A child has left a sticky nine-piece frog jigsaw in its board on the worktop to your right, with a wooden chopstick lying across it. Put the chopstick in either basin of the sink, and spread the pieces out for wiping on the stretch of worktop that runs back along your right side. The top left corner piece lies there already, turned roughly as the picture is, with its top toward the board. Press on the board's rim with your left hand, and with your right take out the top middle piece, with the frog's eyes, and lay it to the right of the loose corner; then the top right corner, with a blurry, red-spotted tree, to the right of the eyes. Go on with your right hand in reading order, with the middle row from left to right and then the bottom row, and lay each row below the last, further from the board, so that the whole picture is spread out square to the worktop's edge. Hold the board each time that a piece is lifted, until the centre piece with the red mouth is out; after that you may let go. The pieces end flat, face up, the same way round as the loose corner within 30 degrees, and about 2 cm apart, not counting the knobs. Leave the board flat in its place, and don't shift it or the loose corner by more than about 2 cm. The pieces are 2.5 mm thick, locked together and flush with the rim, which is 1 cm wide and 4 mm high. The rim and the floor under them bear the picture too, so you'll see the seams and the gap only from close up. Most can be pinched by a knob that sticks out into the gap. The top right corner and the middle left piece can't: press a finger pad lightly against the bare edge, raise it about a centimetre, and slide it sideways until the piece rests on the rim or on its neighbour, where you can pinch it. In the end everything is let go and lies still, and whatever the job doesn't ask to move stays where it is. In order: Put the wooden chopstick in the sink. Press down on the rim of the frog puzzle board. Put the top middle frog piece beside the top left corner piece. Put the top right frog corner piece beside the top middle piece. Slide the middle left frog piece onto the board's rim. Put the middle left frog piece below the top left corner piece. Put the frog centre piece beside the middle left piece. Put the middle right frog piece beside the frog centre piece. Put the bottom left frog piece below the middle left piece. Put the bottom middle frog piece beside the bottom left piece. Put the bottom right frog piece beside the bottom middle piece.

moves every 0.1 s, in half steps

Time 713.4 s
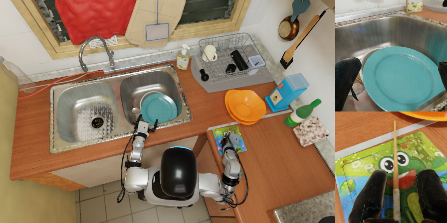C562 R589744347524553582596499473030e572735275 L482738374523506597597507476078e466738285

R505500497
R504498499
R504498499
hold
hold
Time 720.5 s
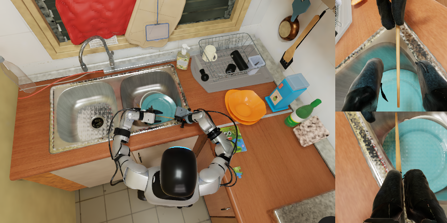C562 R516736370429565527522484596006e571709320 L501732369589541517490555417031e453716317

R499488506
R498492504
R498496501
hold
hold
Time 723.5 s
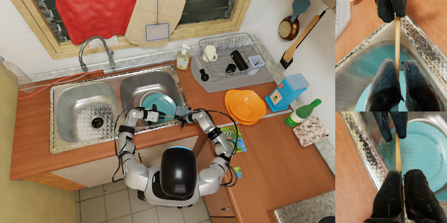C562 R516735371429564529523483596008e571709320 L505736373589541517490555417005e459716322

R499500498500498500524
R499500503500500500518
R501500504
hold
hold
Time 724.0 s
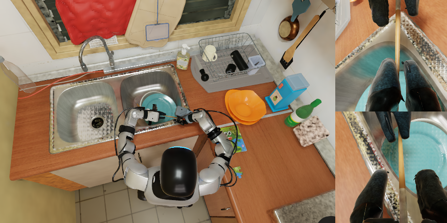C562 R516735370428564528522483596029e571708320 L505736373590541517490555417005e459716322

hold
R505482497501500497500
R509468492499498496500
R534468479498496487540 L485504510498486504496
R559476469496492483540 L472506522496472508496
R553488475495494486535 L475506520494474509496
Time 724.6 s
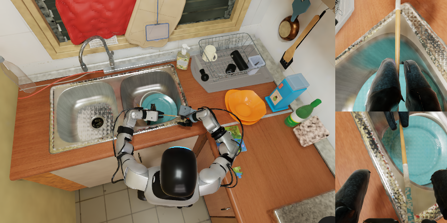C562 R521730368433569527519481596062e574704319 L503737375587543523495554416005e457716320

R551496472495492486516 L479502519496478508496
R560498471496490483506 L479504519496476508496
R579498470497490478500 L473506521494472509496
R553500478497492485500 L481504515496480508496
R553500478497492485500 L480504516496480508496
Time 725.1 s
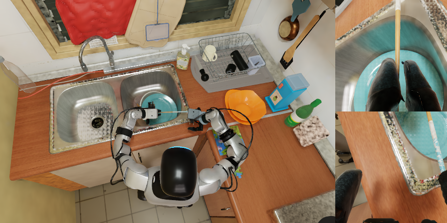C562 R534729363440577520511483598077e581699314 L499737379580549536507551415005e454716318

R562500474497492482500 L475506517496478508496
R582500470496492476500 L470506521494474509496
R556500478497492482500 L477504516497480507496
R557502477496492483500 L477504516497480507496
R568500475497492482500 L474504518496476508496
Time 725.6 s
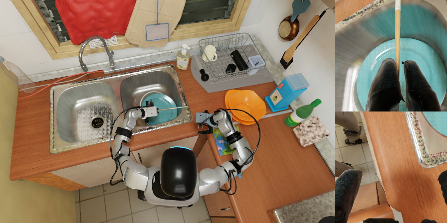C562 R548728357450586514501484599077e585696308 L495738383571554546518549415005e453716318

R585500472497492478500 L469506522495472511496
R558504479496494483500 L475504517496480508496
R560504478496494483500 L477504516497480507496
R569504474495494482500e512476472 L474502518497478509496
R588504468494494477500e513472466 L470502523497472509496
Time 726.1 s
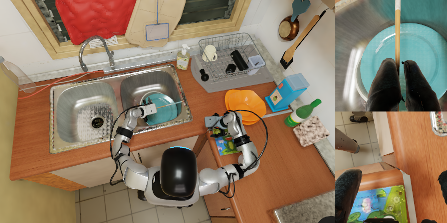C562 R563727352463592511493486599077e588692302 L490740387559559555530547417005e453716318

R561506475494496485500 L478500518498480508496
R557508473493494486500 L478508518498480508496
R567502473494494485500 L480518516498480508496
R586502470495494479500 L475524520497476509496
R563504475496496483500 L479518515497482507496
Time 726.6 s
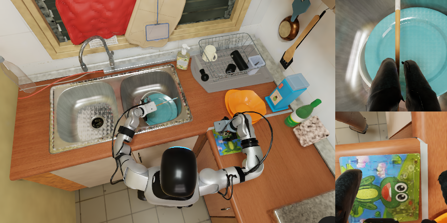C562 R576727347474596506486490598077e590689297 L486743391547563561540547421005e455716319

R562504474495496482500 L479528515497482507496
R572504470494494480500 L477542516497482507496
R588502466494494477500 L475554517497478509496
R565506472493496486500 L480538514498484508496
R537512479493500493500 L480544514498484508496
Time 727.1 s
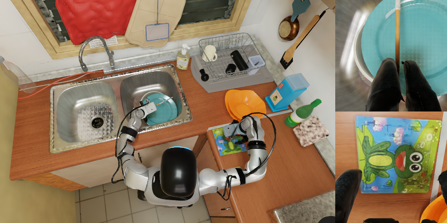C562 R589726343486599505479492597077e590685295 L482751393537566565547546425005e458717320

R515512487493502497500 L477550516498484508496
R507508493 L480556514496484508496
R505504494 L484534509497490507496
R507502495 L487530506499494506496
R505502497 L490528507502496506496
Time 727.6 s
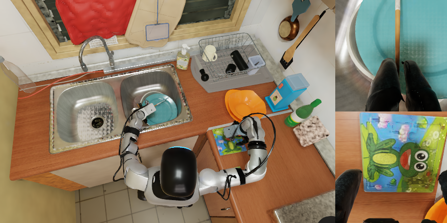C562 R590727341488599502478495598077e590685294 L479761396528569567554546430005e462718322

R505502497 L495530506501496504496
R502502496 L493524505499496506496
R502502496 L495516503
L497514502
Re497488499 L500516500
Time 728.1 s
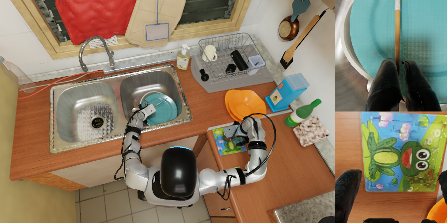C562 R591727341488599502479495598077e590685294 L478765397525569568556547431005e466717324

Re497486499 L502518499
R499504498 L501520497
R499510496 L499518498
L498512497
R497494507 L498510497
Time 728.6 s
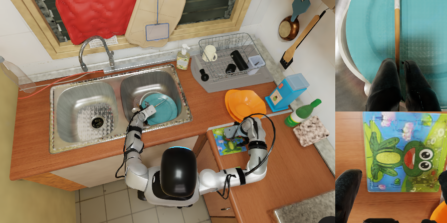C562 R591728341488599501480496598077e590684294 L478767397526569568555547431005e468716325

R498496504 L498506497
L498506497
L498504497
L498504497
L498504497
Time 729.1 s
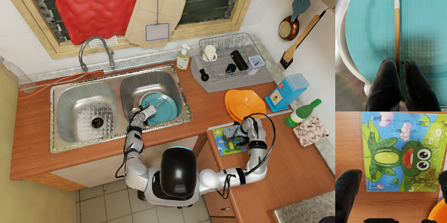C562 R591728341488599502480496598077e590684294 L478768397525569568555547431005e469716325

L498504497
L499502498
hold
hold
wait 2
R497500507500500500460 L500500500500500500518
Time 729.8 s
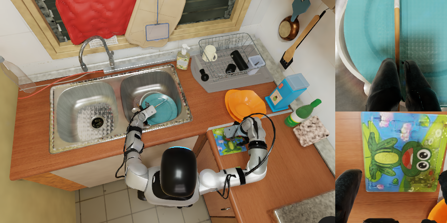C562 R591728341488599502479496598071e590684294 L478768397525570567554547431007e468716325

R495500511501500497460 L500500500500500500519
R493502515499502496460 L501486502502500499514
R493504515499502496477 L501474502
R495504513498502494490 L507446500504502499500
R498502511 L516422499506506498500
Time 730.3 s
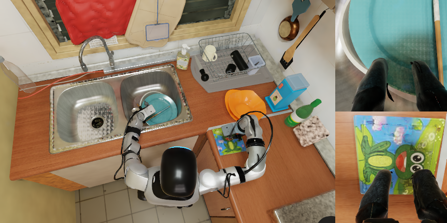C562 R588728344489599502479496598022e589684297 L476764396524570567553548431022e464718323

R500502510 L519408496505508497500
R500502507 L520432498504506495500
R500502507501500494500 L525438487504508495478
R498502508501502494500e495486506 L531436478504510495478
R498502508500500493500e494486509 L531430478507510495491
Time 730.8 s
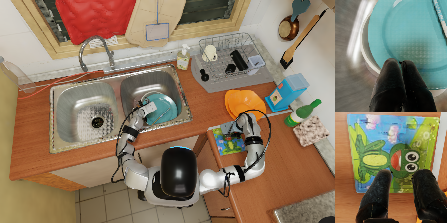C562 R588727346491600504479495598022e589683298 L480749393528569567549550429000e458717320

R499508506497502495500 L546440468507512495500
R497514502493502497500 L554452458507514495500
R496506508 L560454453508516497500
R497504509499502498500 L562456452509516496500
R497504509499502496500 L561460451509516499500
